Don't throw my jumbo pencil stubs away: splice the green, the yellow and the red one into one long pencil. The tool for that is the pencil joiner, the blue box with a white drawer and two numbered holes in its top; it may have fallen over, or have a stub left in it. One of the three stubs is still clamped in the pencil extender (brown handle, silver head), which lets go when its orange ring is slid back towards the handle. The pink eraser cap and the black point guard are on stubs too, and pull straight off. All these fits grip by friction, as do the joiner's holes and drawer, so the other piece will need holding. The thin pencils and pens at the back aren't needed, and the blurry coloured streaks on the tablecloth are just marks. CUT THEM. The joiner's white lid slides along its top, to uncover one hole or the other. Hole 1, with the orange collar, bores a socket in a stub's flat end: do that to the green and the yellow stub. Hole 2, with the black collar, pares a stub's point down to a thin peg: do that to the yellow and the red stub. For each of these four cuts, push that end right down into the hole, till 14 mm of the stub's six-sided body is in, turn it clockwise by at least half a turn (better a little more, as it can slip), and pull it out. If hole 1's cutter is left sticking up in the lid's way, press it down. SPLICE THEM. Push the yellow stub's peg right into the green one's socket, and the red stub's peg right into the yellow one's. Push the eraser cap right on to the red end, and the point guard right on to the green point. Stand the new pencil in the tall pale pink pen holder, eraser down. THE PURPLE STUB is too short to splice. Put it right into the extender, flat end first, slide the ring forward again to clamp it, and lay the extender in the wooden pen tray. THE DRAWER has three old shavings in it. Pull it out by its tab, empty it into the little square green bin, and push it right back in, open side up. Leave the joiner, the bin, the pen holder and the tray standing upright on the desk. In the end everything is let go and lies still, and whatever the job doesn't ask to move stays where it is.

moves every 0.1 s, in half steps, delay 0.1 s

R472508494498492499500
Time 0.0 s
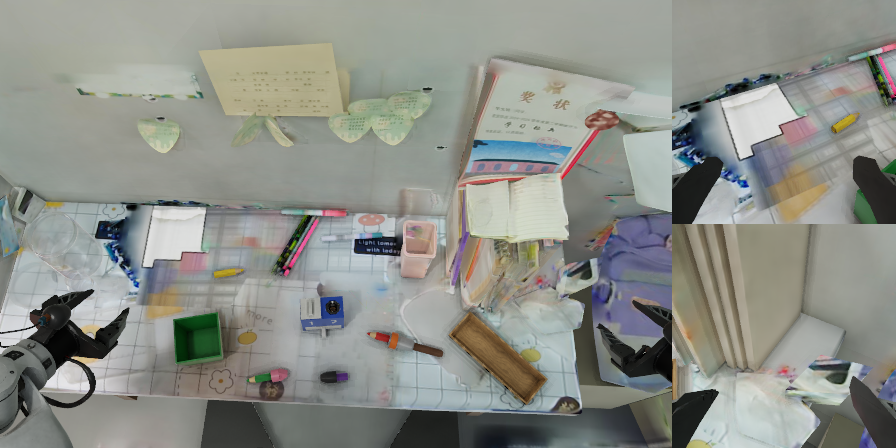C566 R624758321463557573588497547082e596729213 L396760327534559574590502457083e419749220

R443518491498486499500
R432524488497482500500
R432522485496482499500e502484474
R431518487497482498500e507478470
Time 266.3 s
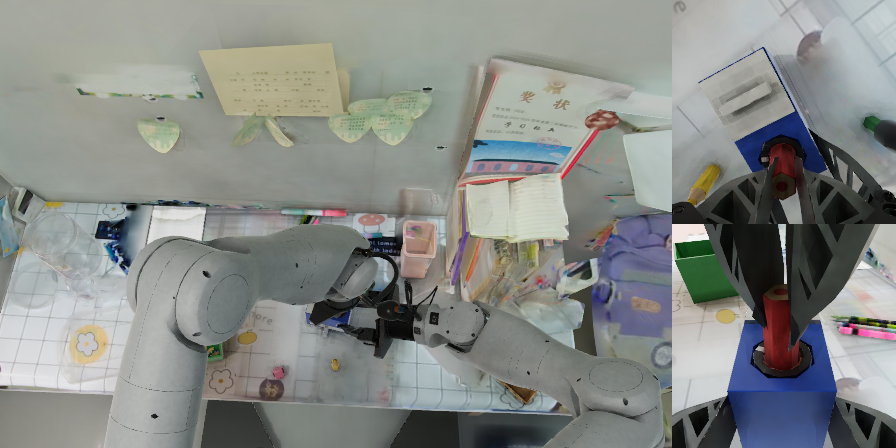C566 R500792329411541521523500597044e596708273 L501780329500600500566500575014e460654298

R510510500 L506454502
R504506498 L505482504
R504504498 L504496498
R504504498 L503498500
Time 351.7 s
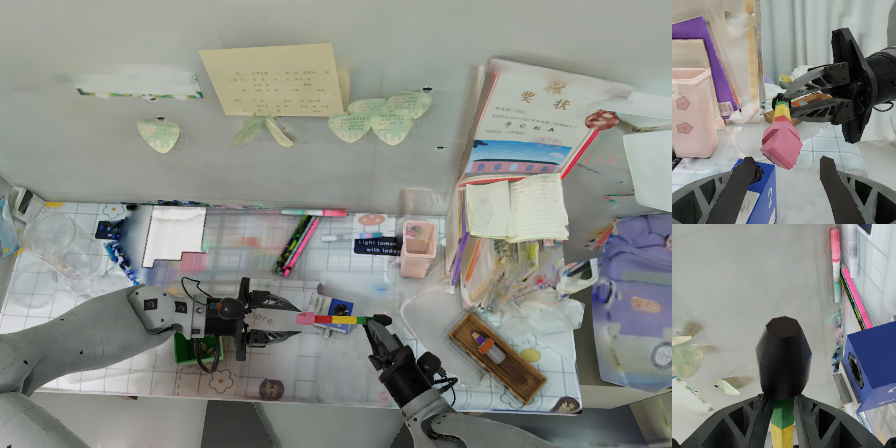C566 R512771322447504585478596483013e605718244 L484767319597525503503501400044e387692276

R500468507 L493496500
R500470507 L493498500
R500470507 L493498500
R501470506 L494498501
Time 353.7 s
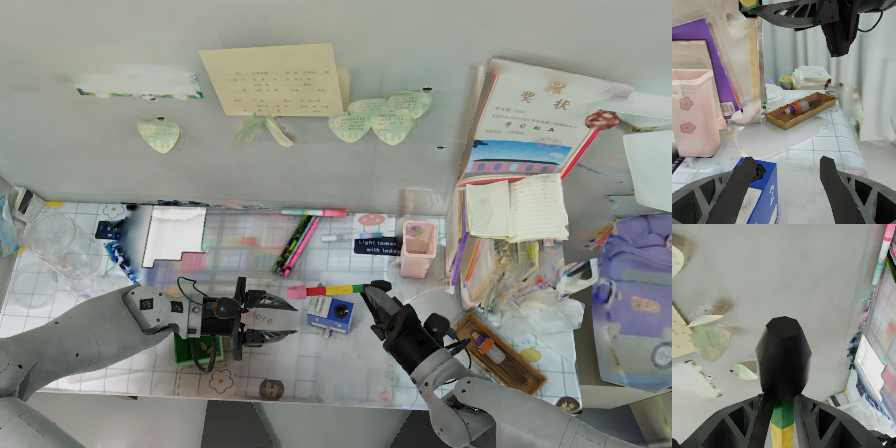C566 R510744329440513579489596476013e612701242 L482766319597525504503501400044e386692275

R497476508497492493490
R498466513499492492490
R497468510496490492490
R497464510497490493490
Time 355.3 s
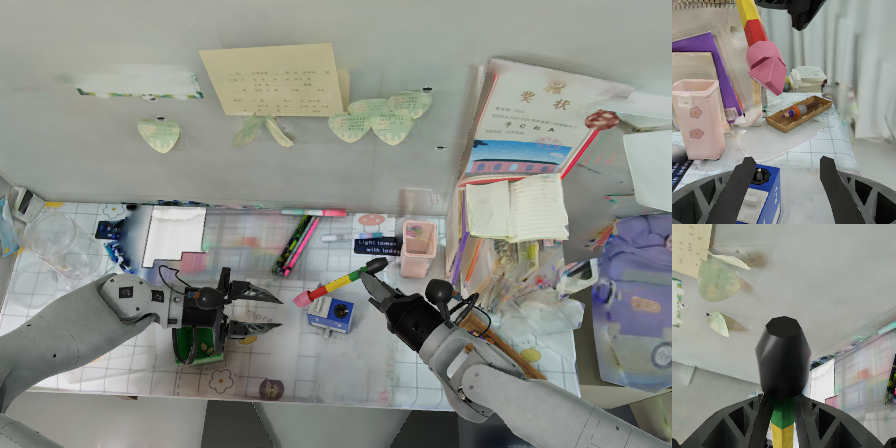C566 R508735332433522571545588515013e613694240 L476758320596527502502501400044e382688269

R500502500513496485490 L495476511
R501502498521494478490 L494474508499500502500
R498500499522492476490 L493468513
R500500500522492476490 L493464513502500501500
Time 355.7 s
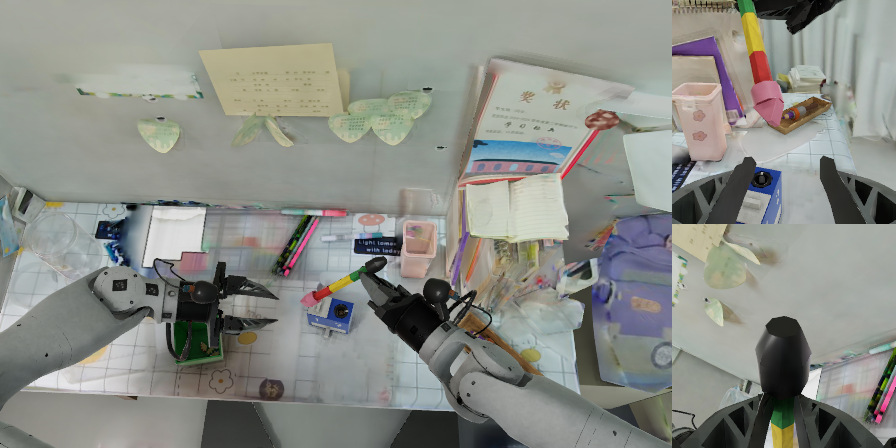C566 R509735332433522571556578528013e613694241 L474753322596528501501500400044e380686267

R500500500523492475490 L493466513
R501504498516496482490 L495472511502500501500
R501502498516496482490 L497474510
R498500499522492476490 L500470510500500503500
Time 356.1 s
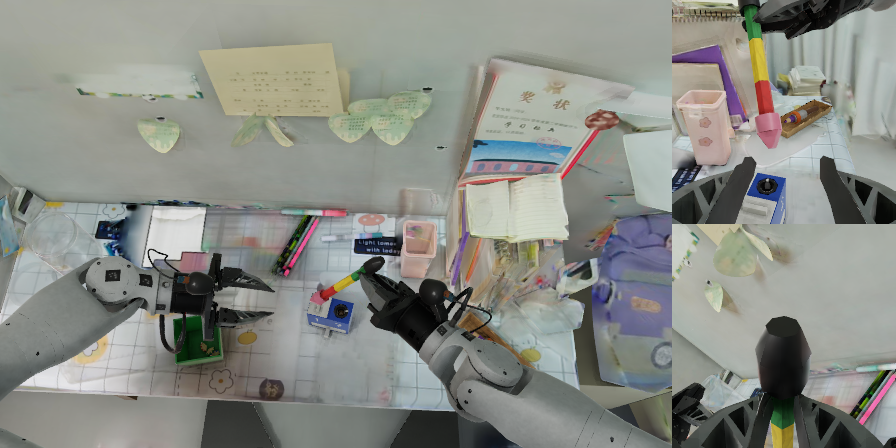C566 R509735332434522571565563541013e613694241 L473748323596530501501500400044e380684265

R498500499523492475490 L501466513
R500502500523492475490 L501464513503502502500e495500489
R501502498523492475490 L501466513e496502492
R502502501515496483490 L500478507
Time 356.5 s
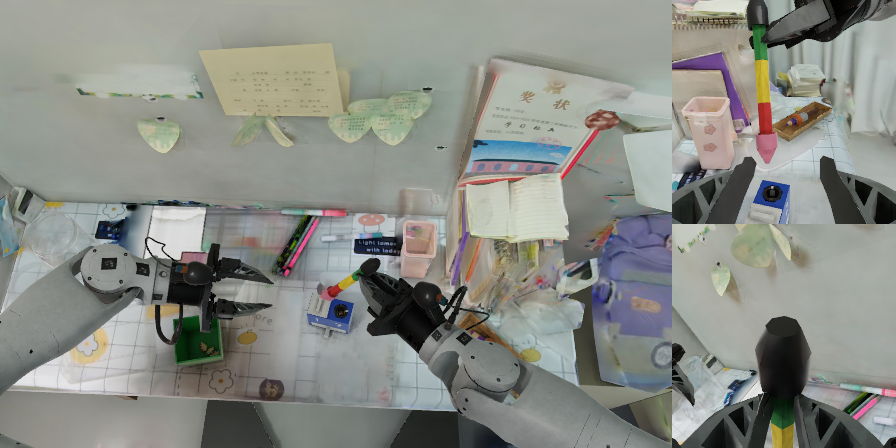C566 R508735332433522571572542555013e613694241 L473742325595532500500501400044e379683264

R500502500515496483490 L504482505499500502500
R500500500521492478490 L507474510
R500502497522492476490 L511466513502502501500
R503502500522494476490 L512468511502502504500
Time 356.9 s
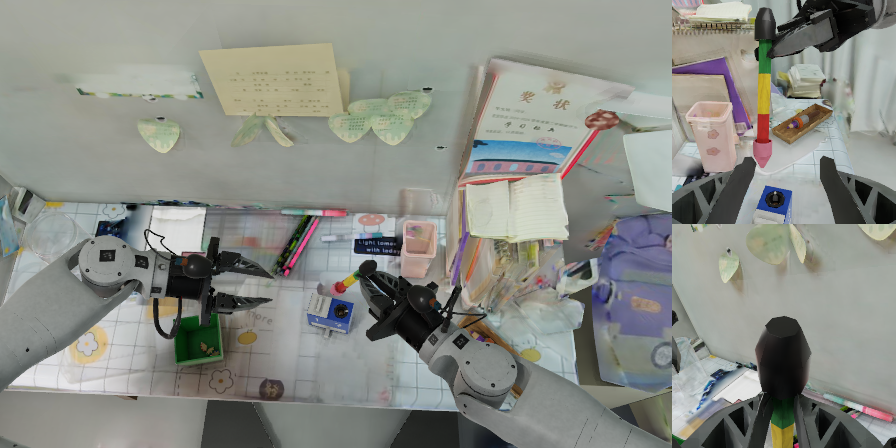C566 R509735332433522571574523563013e613694241 L473739326594533500500500400044e379682263

R500502500522492476490 L513468512
R500500500516494482490 L510474510502502501500
R502502501505494489490 L513476509
R499500502499492492490 L516476512500502503500
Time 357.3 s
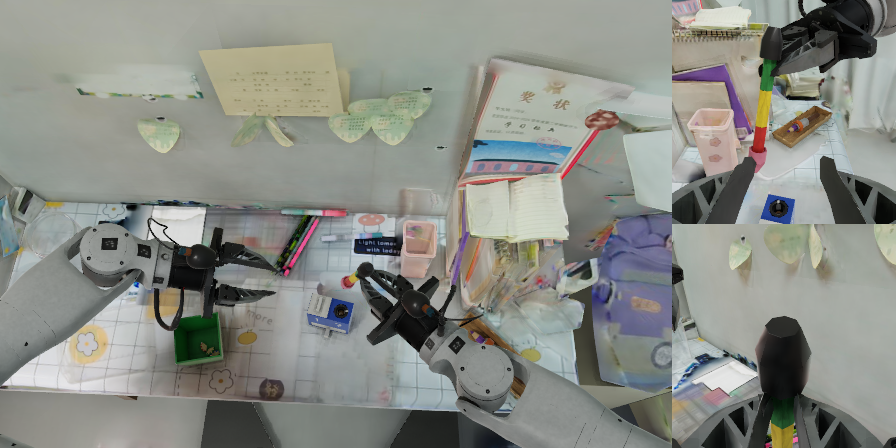C566 R508735332433523570573504569013e613694241 L475734328594535498498500400044e379681264

R503496507497492493490 L519474514
R503494507497492493490 L521472512502502504500
R504496508497492493490 L519474514
R503496507501496496490 L513478509
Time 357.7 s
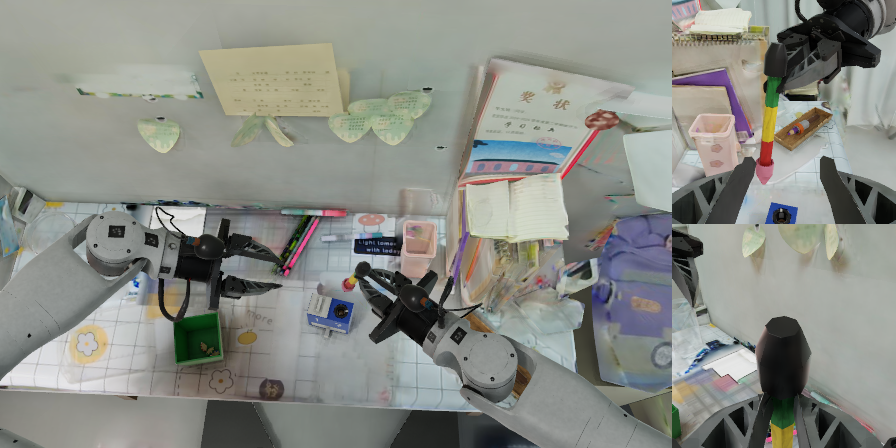C566 R508735332429528565568502573013e613693241 L479730330593538497497500400044e380679266

R503496507499496494490 L516484509500500503500
R499498504496492495490 L523484509
R500494507499490494490 L529478508500502503500
R500496507497490493490 L526480509
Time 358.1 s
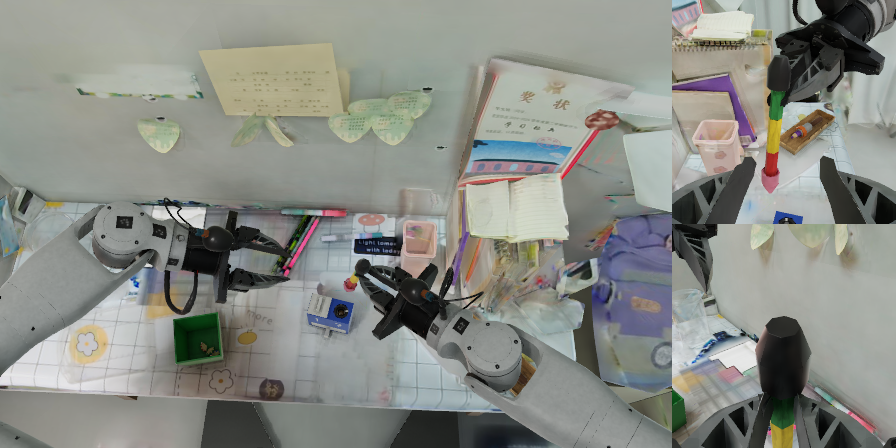C566 R508735333427532561564501577013e613693242 L482727331592540497497499400044e382678269

R500496507497492493490 L526480512502502501500
R501494506 L517488510
R499496504500494497490 L519490508500500503500
R498498503496492495490 L523490509
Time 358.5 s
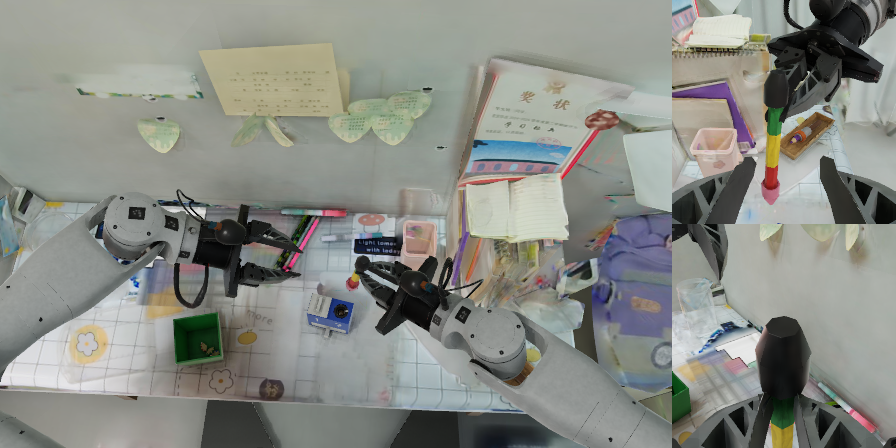C566 R508735333425536556560500580013e613693243 L486725332591541496496499400044e384677272

R500496507497492493490 L529486508502502501500e512502518
R501494506499492494490 L527490507
R501496506498494496490 L524494508500502503500
R499496504498494496490 L521496508
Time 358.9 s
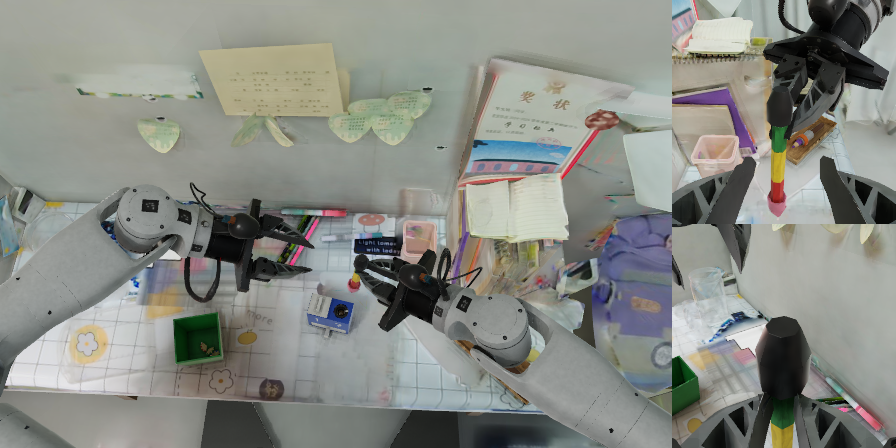C566 R507735334423540550555500584013e613693245 L491723333590543495495499400044e386676275

R499496504 L517492507
R501496506500496497490 L515494506
L515494506
R499496504500496497490 L515494506
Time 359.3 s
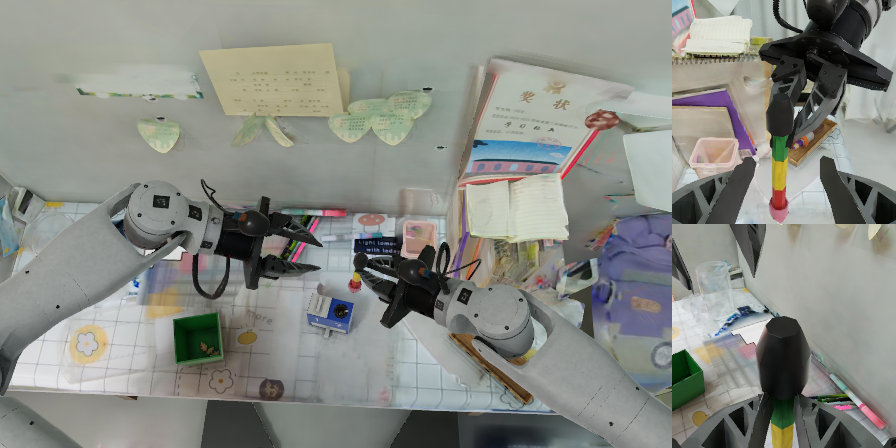C566 R507734334423542547552500585013e613693246 L494722334590543495495499400044e387676277

L513496507499500502500
R499496504501496498490 L513496507
R500500503500496497490 L514494505
R499498504 L511494505
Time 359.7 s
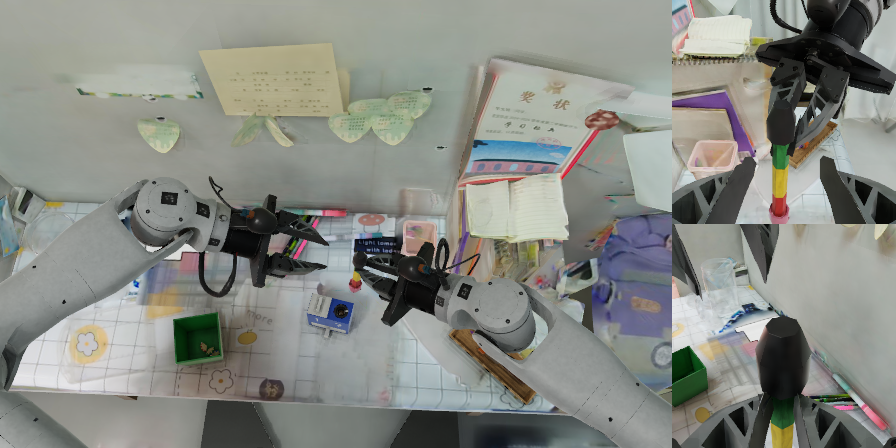C566 R507734335422544544549500587013e612693247 L497722334590544494494498400044e389675279

R500498503500498497490 L511496505
R499498502 L511496505
R500498503501498498490 L511496505502500501500
R499498502500496497490 L511496505
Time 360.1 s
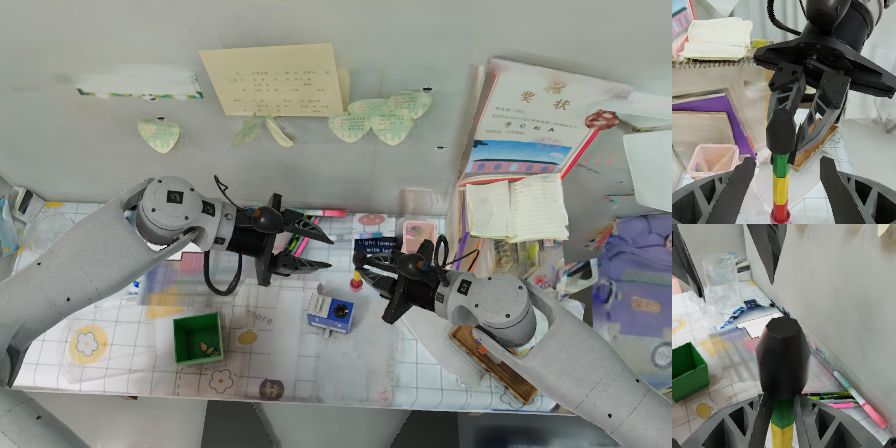C566 R507734335422545543548500588013e612693248 L499722335589544494494499400044e390675280

R500498503 L511496505
R499496504501498498490 L511496505
R500498503500496497490 L511494505
L509496504499500502500
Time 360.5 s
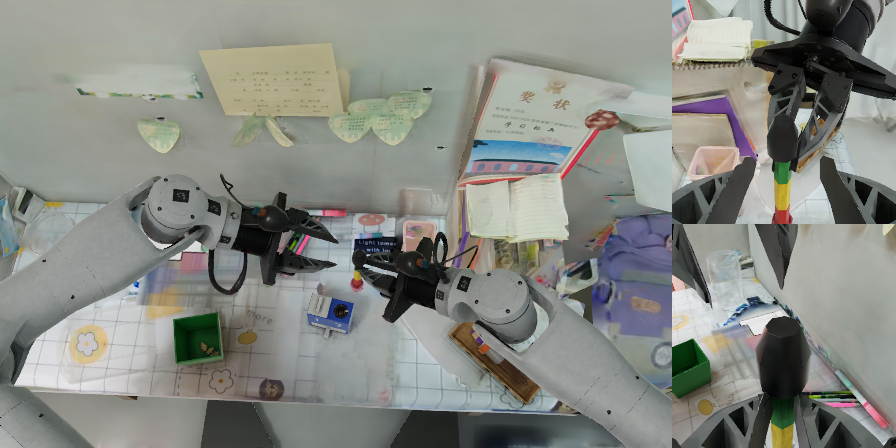C566 R507734335422547541546500589013e612693249 L501722335589545494494499400044e391675281

R499496504 L509496504
L506494505
L502496504
L500496503
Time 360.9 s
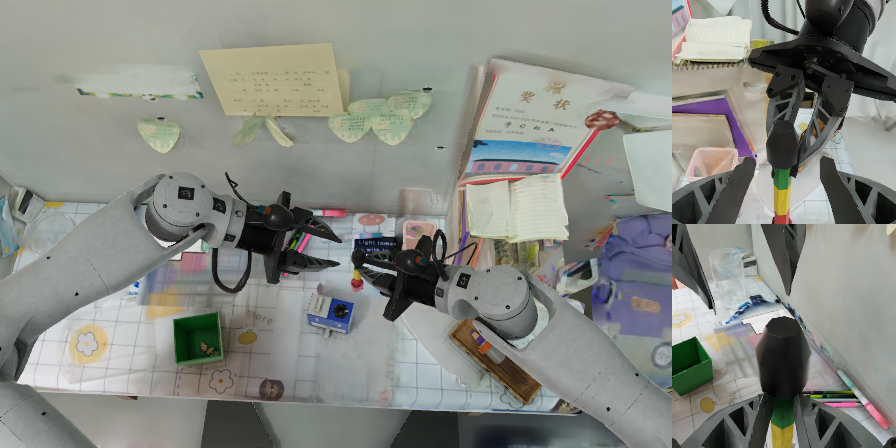C566 R507734335421547540545500589013e612693250 L502722335589546494494498400044e392674282

L500496503
L500496503
L500496503
L500496503
L500496503
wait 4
L507504500500500500491
L514508498502500501491
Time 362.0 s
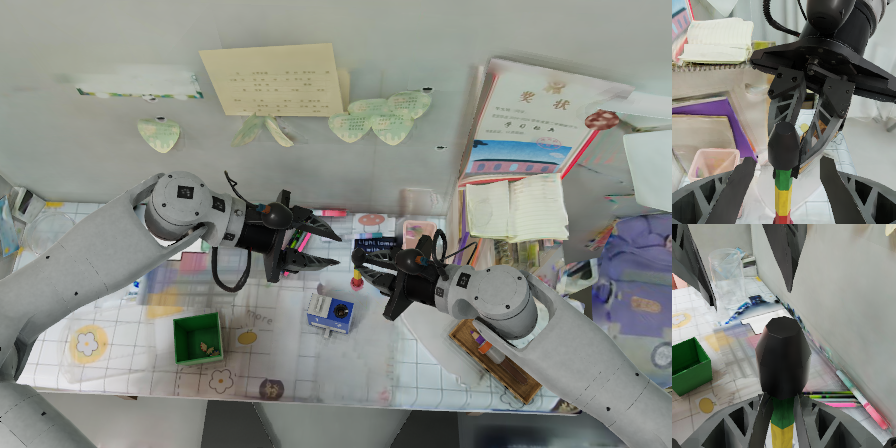C566 R507734335422547540545500589013e612693250 L502721336589545494494499400042e392674282

L515510496500502500494
L515510493
L514510495
L512508497
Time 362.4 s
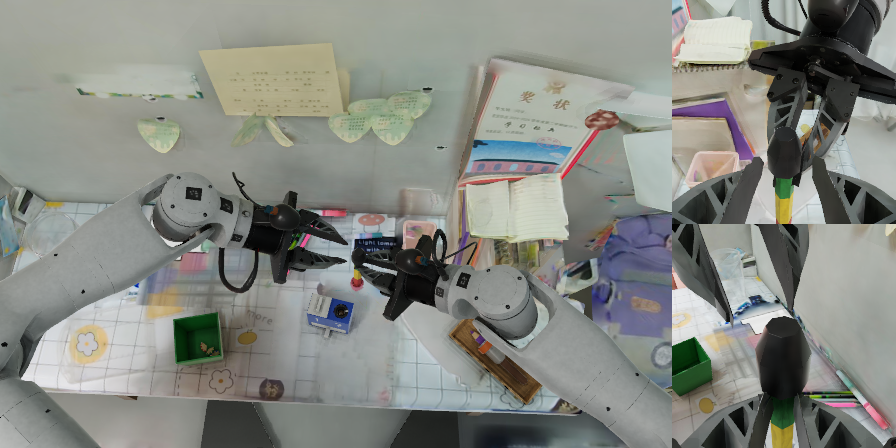C566 R507734335422547540545500589013e612693250 L505722336589546494494499400035e393674284

L512508497
L508506496
L508504496
L508504496
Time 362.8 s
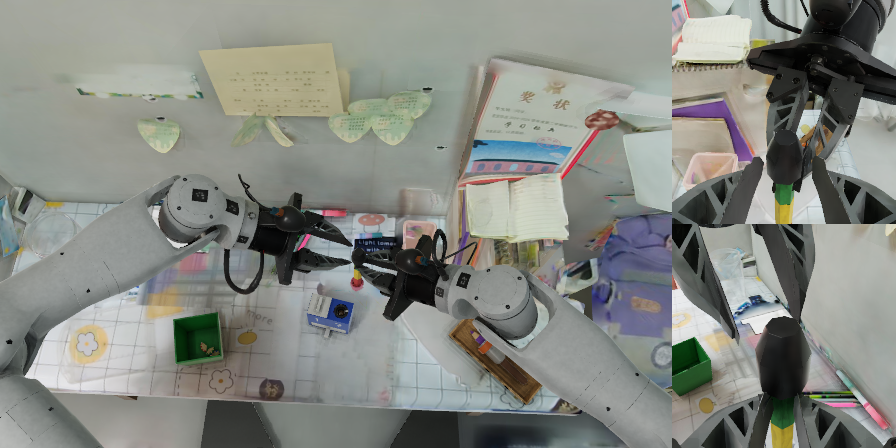C566 R507734335422547540545499589013e612693250 L506723336589546494494499400035e394675285

L511506495
L511506495
L511506495
L510506497
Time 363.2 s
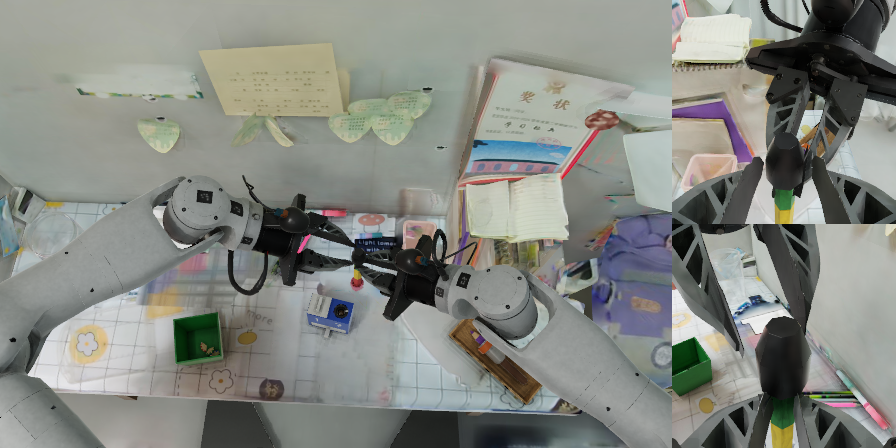C566 R507734335422547540545499589013e612693250 L508724336589546494494499400035e395675285

L510506497
L510506497
L510504497
L510504497
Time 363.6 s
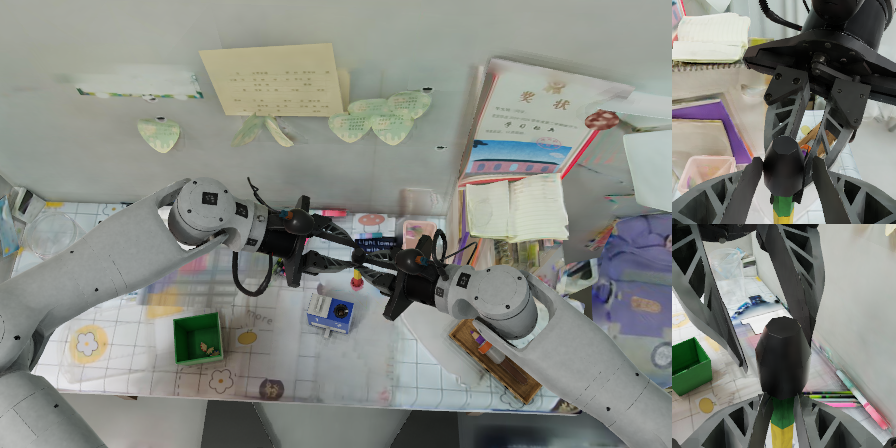C566 R507734335422547540545499589013e612693250 L510725335589546494494499400035e396675286

L507504497
L504502498
hold
hold
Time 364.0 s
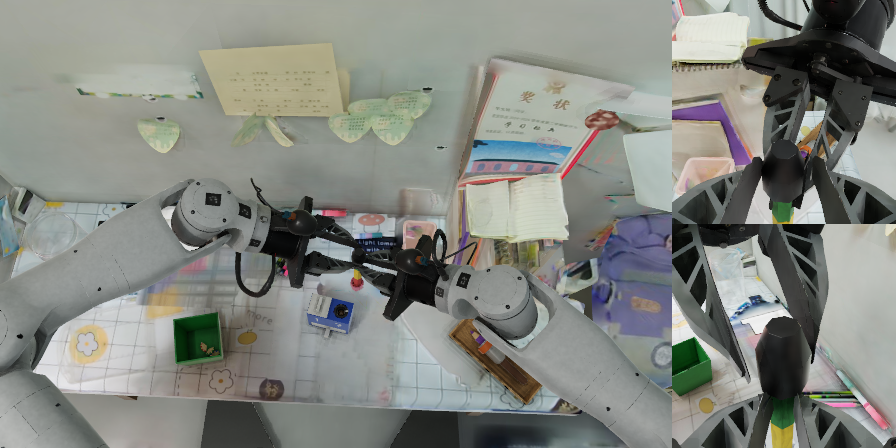C566 R507734335422547540545499589013e612693250 L510726335589546494494499400035e396675287

hold
L501502498502500501475
L500502500502500501475
L498500499500500500486
L498500499500500500487
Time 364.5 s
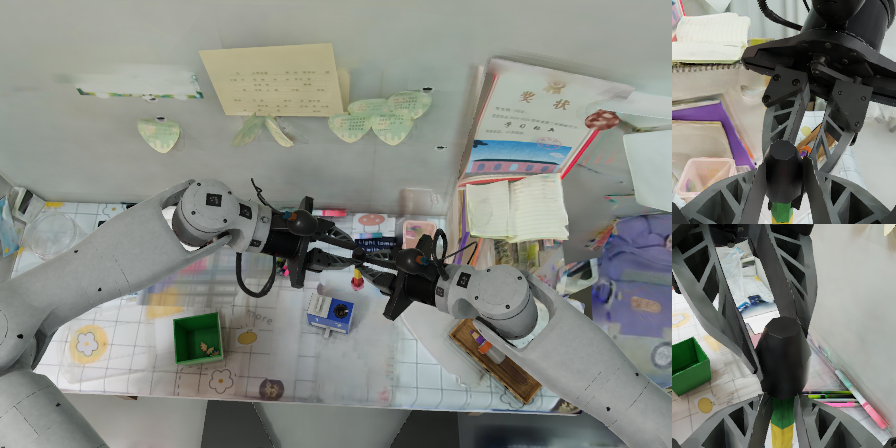C566 R507734336422547540546499589013e612693250 L511726335589546494494499400023e396675287

L498500499500500500487
L498500499500500500487
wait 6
R500502500500500500523
R500502500500500500523
R500500500500500500519
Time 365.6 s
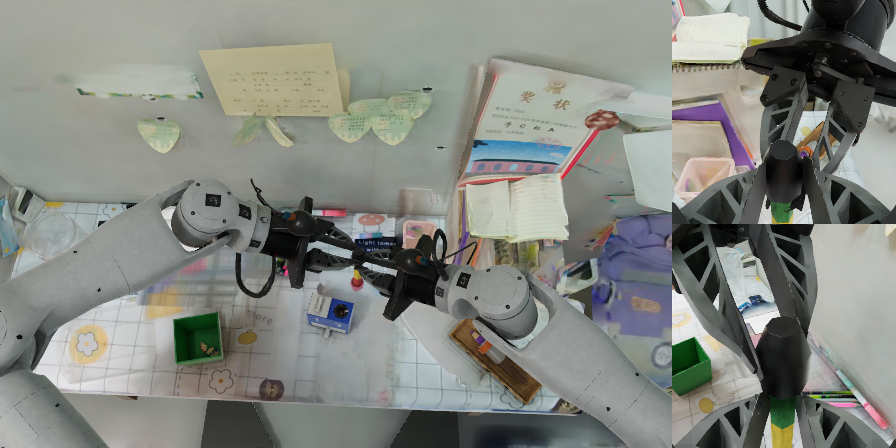C566 R507734335422547540545499589025e612693250 L510726335589546494494499400023e396675287

R502500501
hold
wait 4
R524486488
R546472477
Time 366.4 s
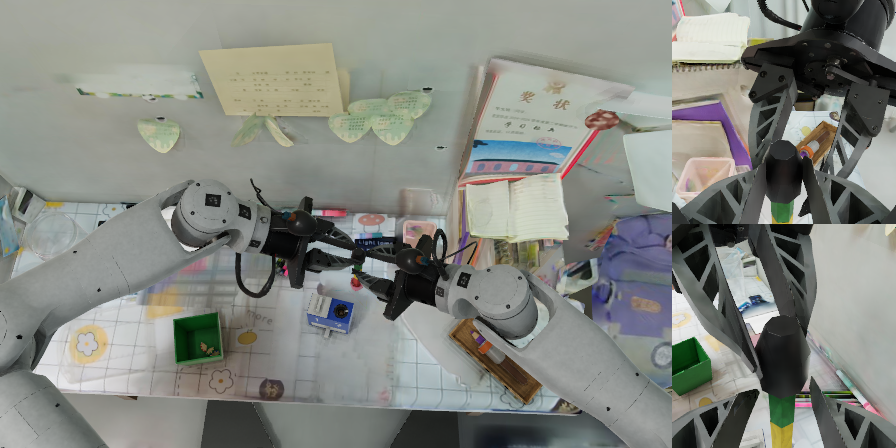C566 R508734335421547540545500589035e612692249 L510726335589546494494499400023e396675287

R560472475
R557478472500504500500
R558506475500510500500
R556530477500514500500
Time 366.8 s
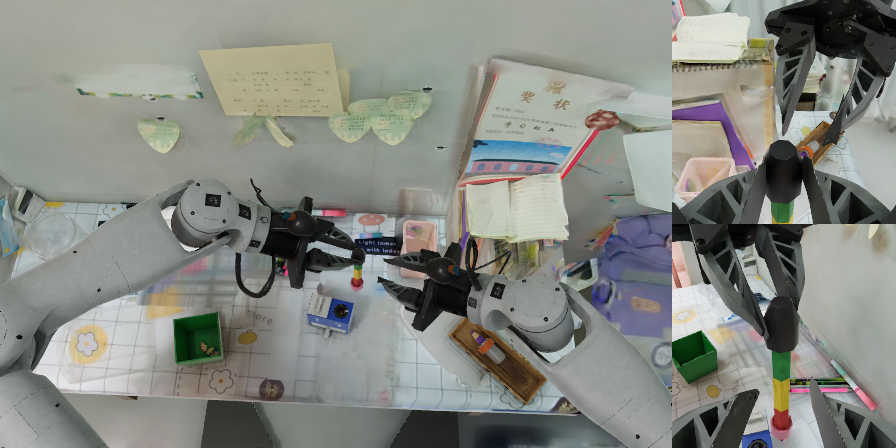C566 R519729330422547542547499588035e614688237 L510726335589546494494499400023e396675287

R540536482497512500500
R538536481497512500500
R546542477498516499500
R541540480496514499500
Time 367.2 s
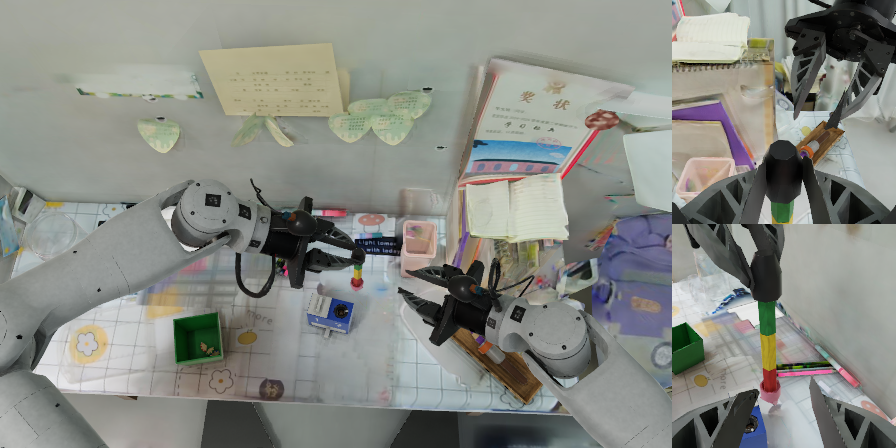C566 R528735327426546549555499584035e615684228 L510726335589546494494499400023e396675287

R537538480497512500500
R540538482499514502500
R540540479497512500500
R522524486497506500500
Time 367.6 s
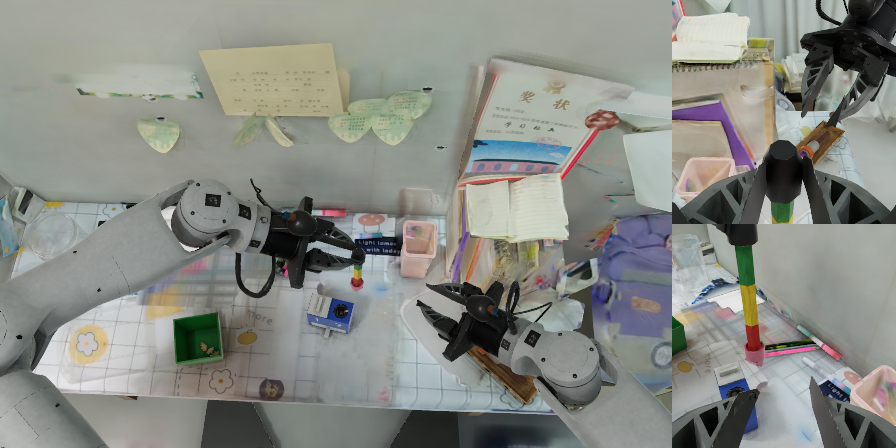C566 R536742323431546556562499578035e614681221 L510726335589546494494499400023e396675287

R520520490497506500500
R521518491498508499500
R523522489498508499500
R516516492
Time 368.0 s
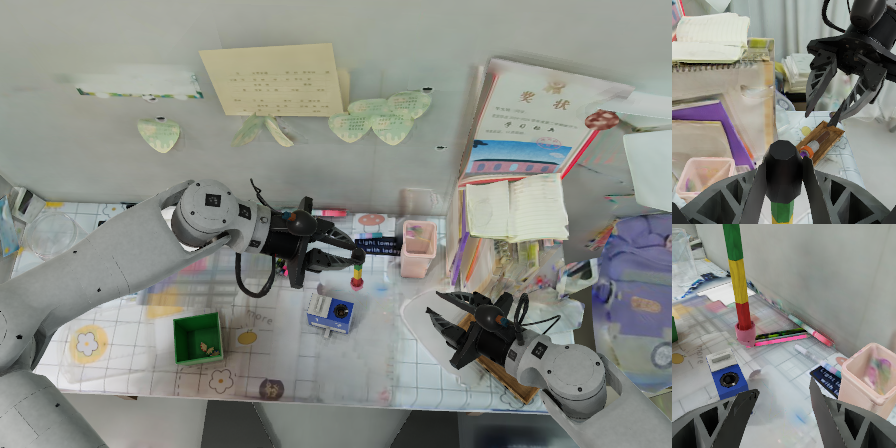C566 R540745322434547558566500575035e614679218 L510726335589546494494499400023e396675287

R513516492497504500500
R515512493
R513512492498504499500
R514512495500506500500
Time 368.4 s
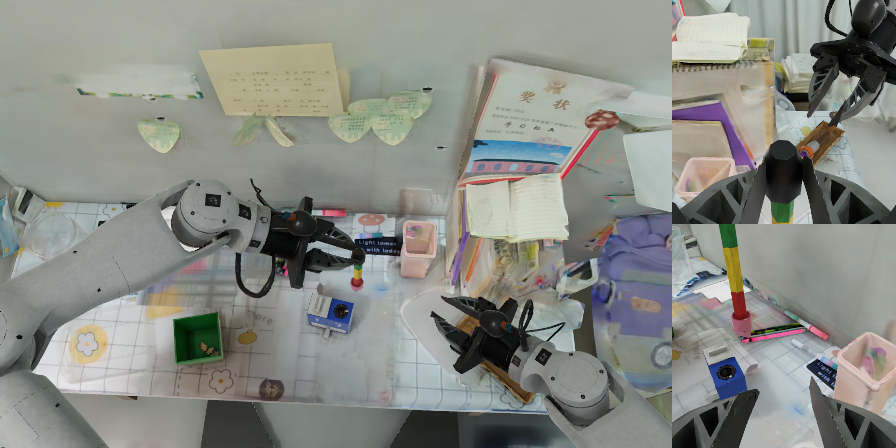C566 R542747321435547560567500574035e613678217 L510726335589546494494499400023e396675287

R512512494
R507510493
R505506496
R502504497
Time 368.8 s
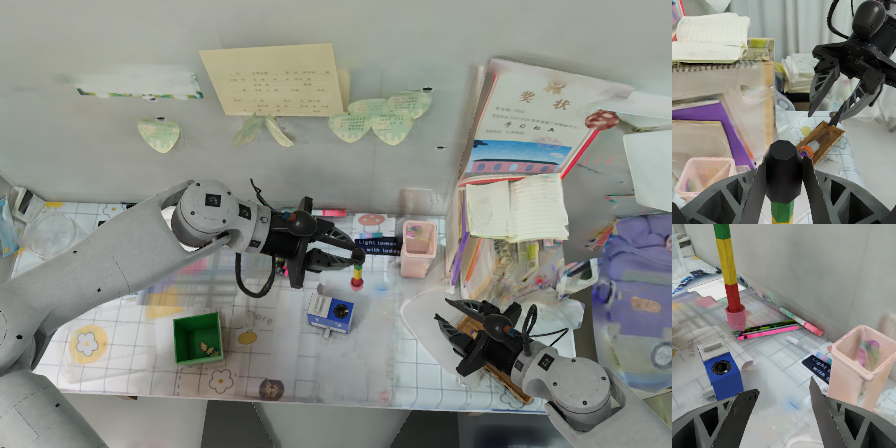C566 R544749320436546561569500572035e613678216 L510726335589546494494499400023e396675287

R502504497
R502504497
R502504497
R502504497
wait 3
L510500507500498500490
L520498517502494501490
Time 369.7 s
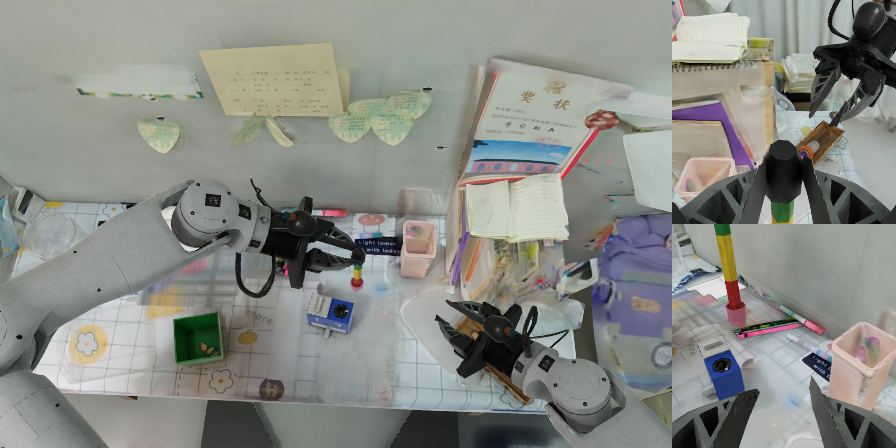C566 R544749320436547561569500572035e613677216 L511726335589546494494499400023e396675287

L525496520500490500490
L523494519500490500490
L524496518500490500490
L524496518500492500490
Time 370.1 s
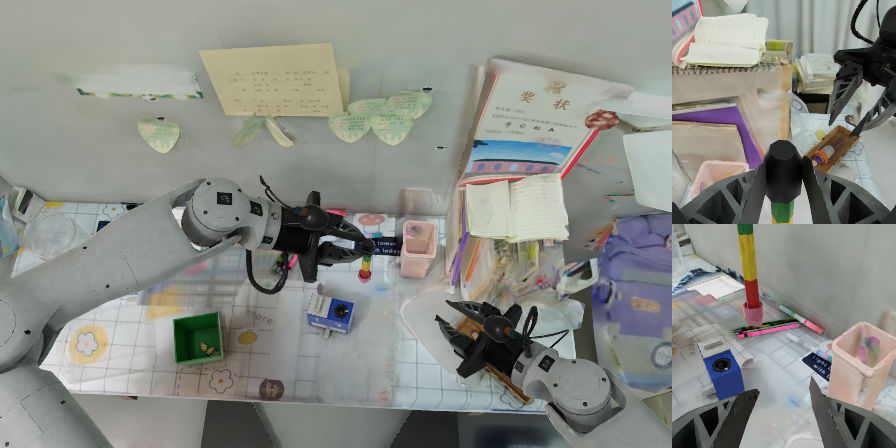C566 R544749320436547561569500572035e613677216 L515725339589546500501500400023e399675289

L525496516500492500490
L523496519500490500490
L516498512498494499490
L516498512498494499490
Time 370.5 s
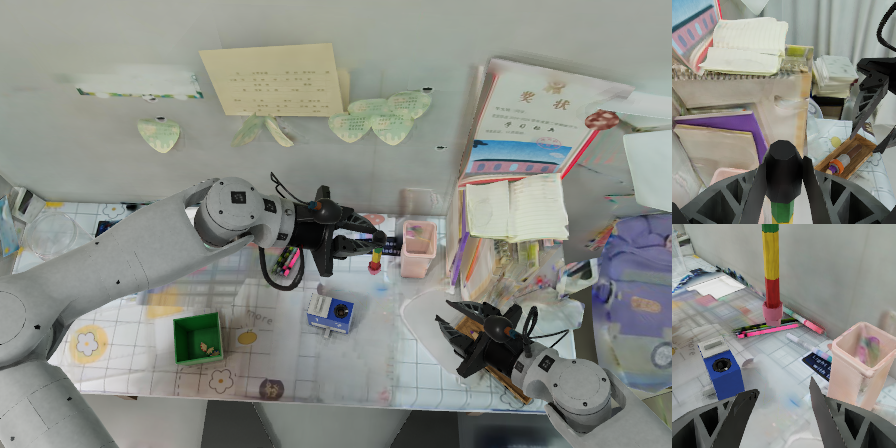C566 R544749320436547561569500572035e613677216 L520725343588547506506500400023e401675291

L519498518500490500490
L524496518500490500490
L524496518500492500490
L524496518500492500490
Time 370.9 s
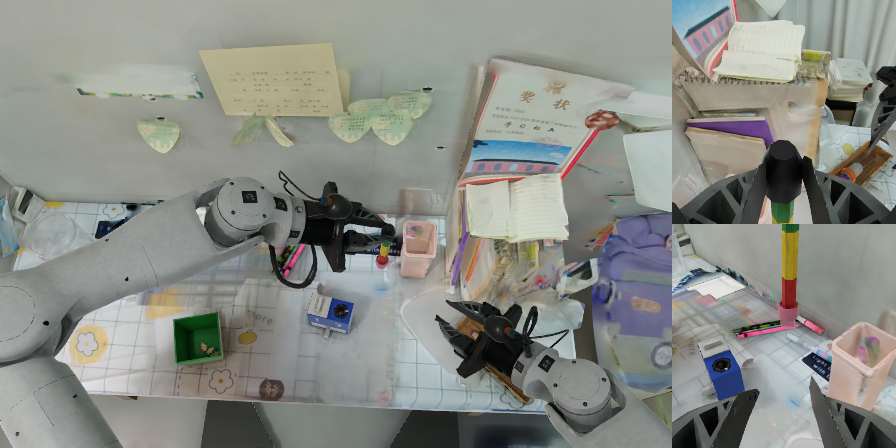C566 R544749320436547561569500572035e613677216 L523724346588547511513500401023e404675293

L523496519498490499490
L524496518498490499490
L515498513
L516496512500494500490
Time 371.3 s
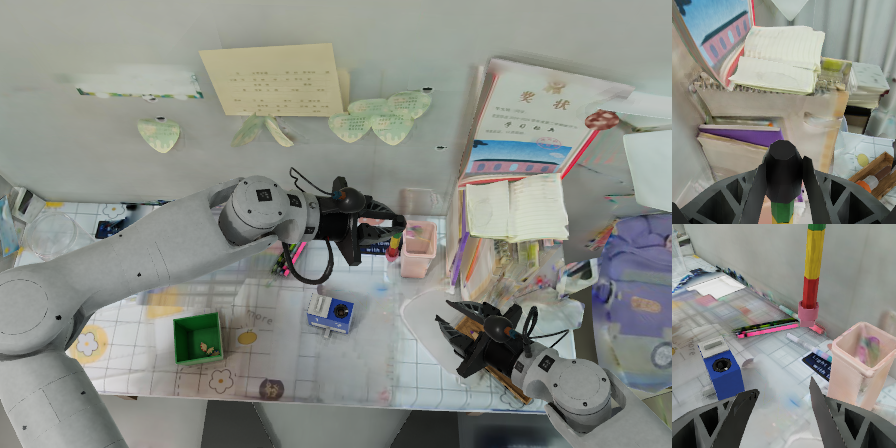C566 R544749320436547561569500572035e613677216 L528724350587547516519500402023e407675295

L519496518500492500490
L524496518500492500490e516514512
L523498519498490499490e516516512
L523498516498490499490
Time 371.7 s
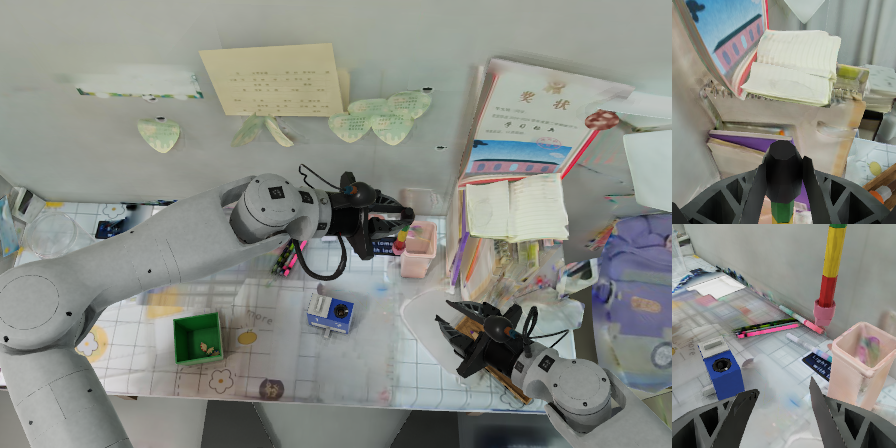C566 R544749320436547561569500572035e613677216 L532723353586547521524500403023e410676297

L521498515500492500490
L519496514500494500490
L515498513498494499490
L513498512498494499490
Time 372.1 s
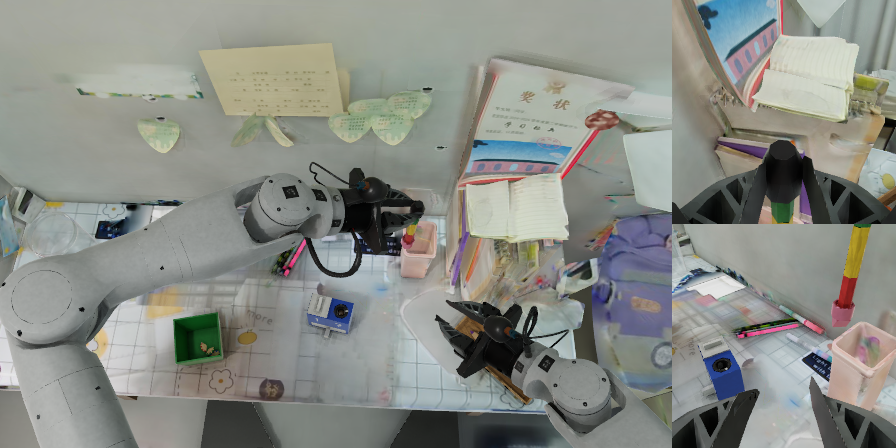C566 R544749320436547561569500572035e613677216 L535723356584547526529500404023e413677298

L510498510
L510498507501496498490
L510500510
L511502505498496499490
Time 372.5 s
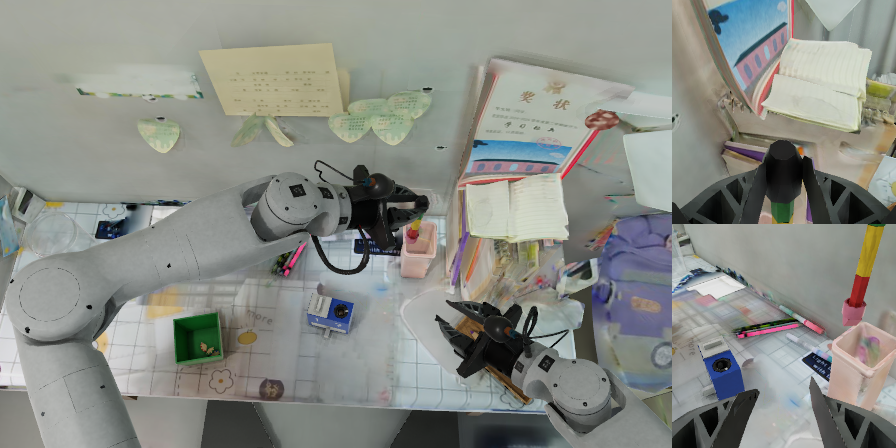C566 R544749320436547561569500572035e613677216 L537723358583547529532500405023e415677299

L510500507
L509500509500496500490
L509502509
L508502506498496499490
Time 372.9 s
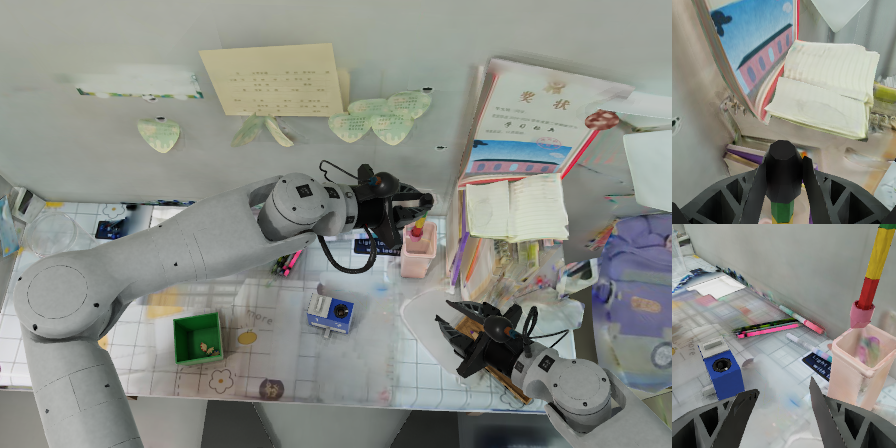C566 R544749320436547561569500572035e613677216 L539723359583547531534500406023e417678300

L507502507
L507500507500496500490
L507500507
L508500506500496500490
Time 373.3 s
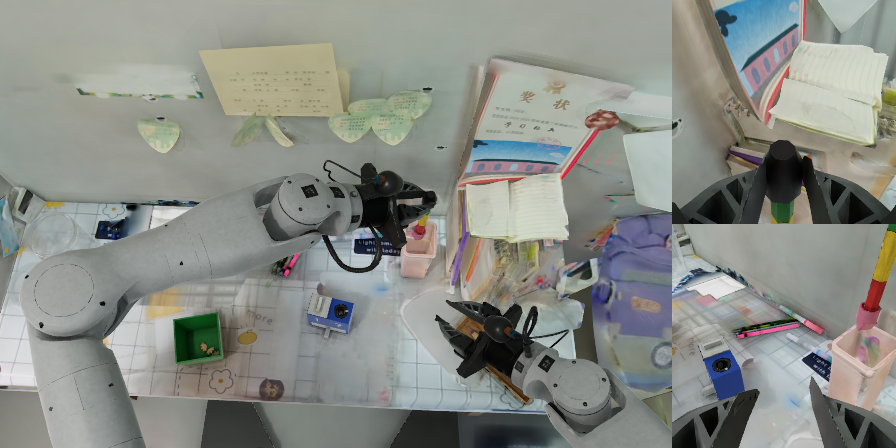C566 R544749320436547561569500572035e613677216 L541724361582547532537500407023e418678301

L507502507
L508502506498496499490
L507502507
L505500504
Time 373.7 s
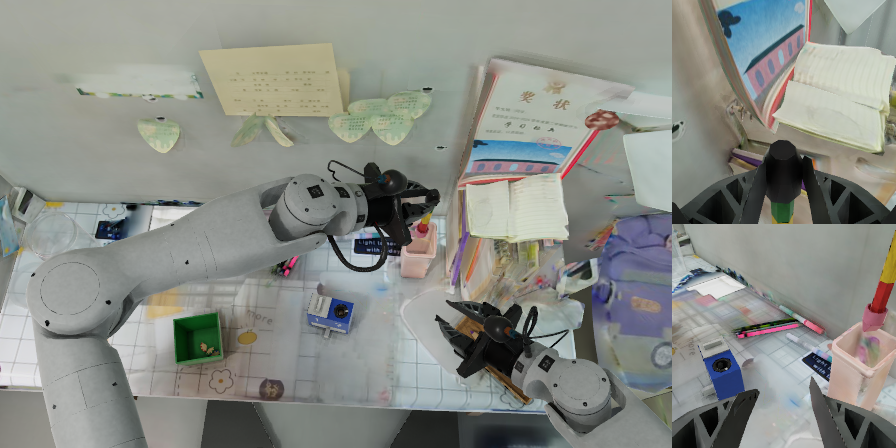C566 R544749320436547561569500572035e613677216 L542724362581547534539500408023e420678301

hold
hold
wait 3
L499512502
L499524502
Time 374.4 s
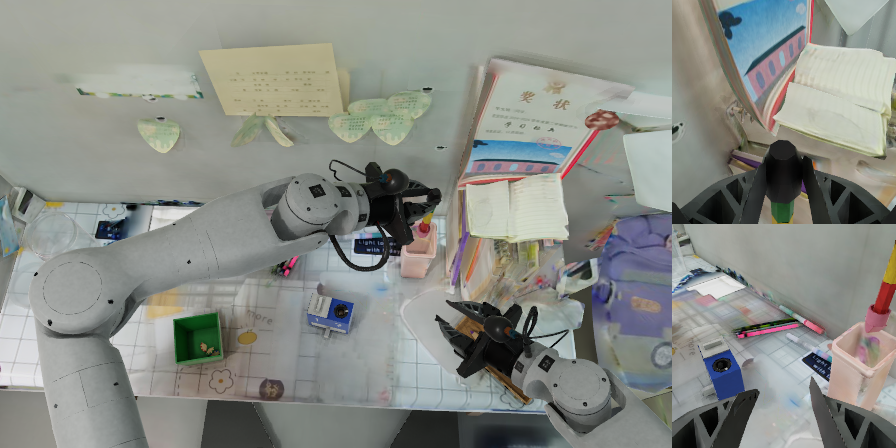C566 R544749320436547561569500572035e613677216 L543724362581547534539499408023e420679302

L499532502
L497534500
L497534500
L498534499
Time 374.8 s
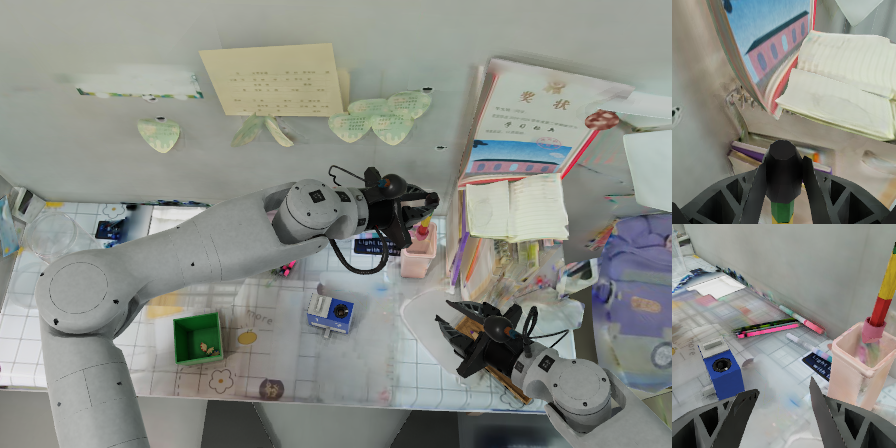C566 R544749320436547561569500572035e613677216 L542729363581547535540499408023e421681302

L501534498
L501534498
L498534499
L498534499
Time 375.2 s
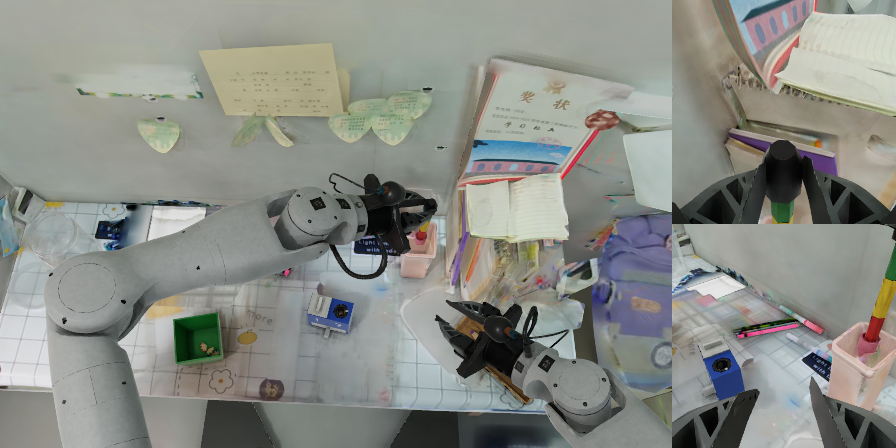C566 R544749320436547561569500572035e613677216 L542736363581547535539499408023e422684302

L498522499
L500522497
L501524498
L500534497503500500490
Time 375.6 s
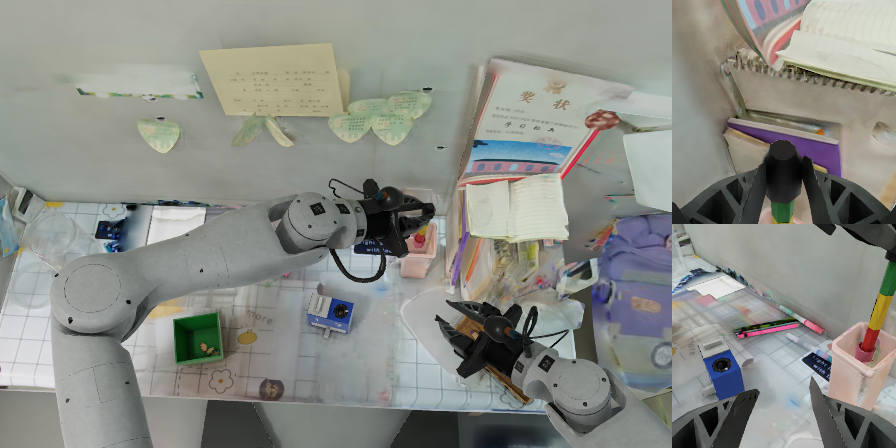C566 R544749320436547561569500572035e613677216 L542740363581547535540499408023e422686302

L500534497e500528497
L497536498e500530497
L497532498
L498518499
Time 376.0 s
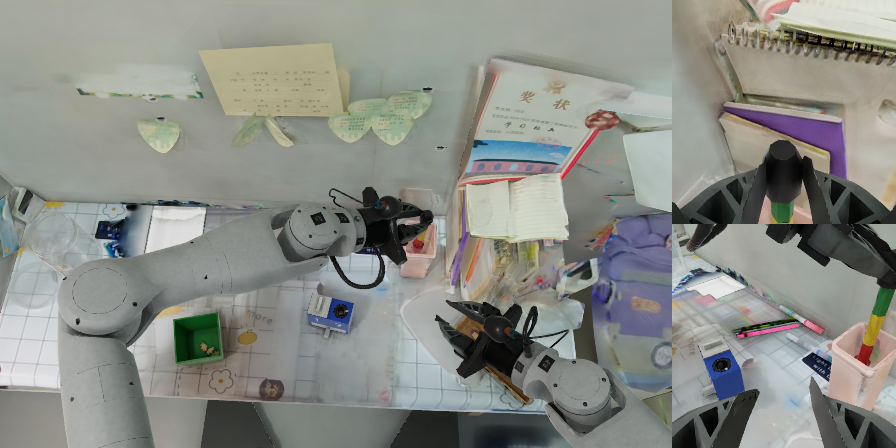C566 R544749320436547561569500572036e613677216 L542746362581546535540501408023e423691302

L500520497502502497490
L500526497
L495538494501500498490
L496534495504500498490
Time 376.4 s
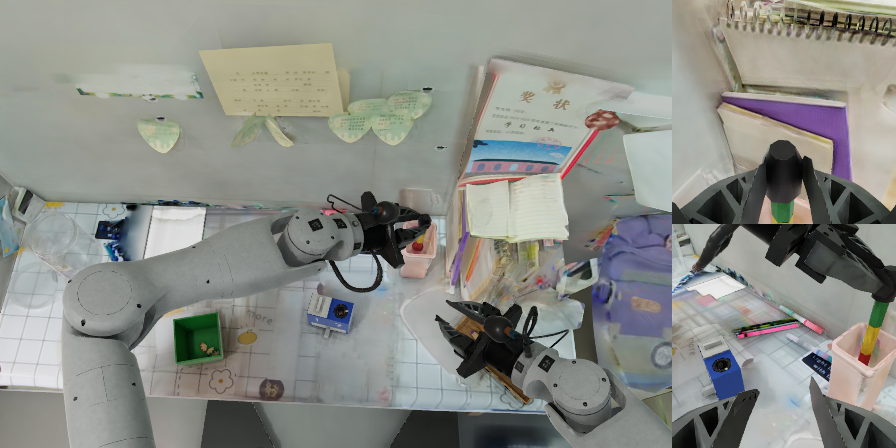C566 R544749320436547561569500572036e613677216 L542750362583544536539501408023e423694302

L496534495
L498532496501500498490
L500520497
L498522496503502500490
